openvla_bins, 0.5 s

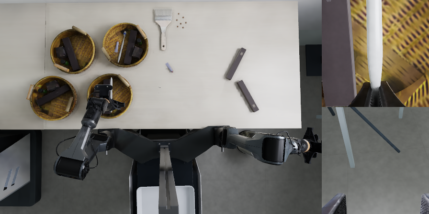R 738 183 997, 84 9 54, -10 99 -2, 56. L -251 -13 1058, 1 -2 100, 100 0 -1, 5. Camera 1146, -1 -4 -100

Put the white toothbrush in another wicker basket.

94 95 123 130 77 109 142 128 130 174 127 128 128 0
